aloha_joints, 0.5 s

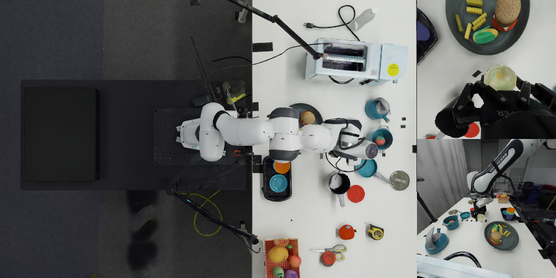R joints -3 42 -4 -92 10 128 28, 656 -57 82, -11 9 -99, 65 76 0, 82. Camera -50 -53 1992, 2 1 -100, 100 -1 2
[-0.048, 0.729, -0.075, -1.614, 0.166, 2.226, 0.483, 0.93]

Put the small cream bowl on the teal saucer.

[-0.050, 0.603, -0.099, -1.703, 0.181, 2.194, 0.573, 0.46]
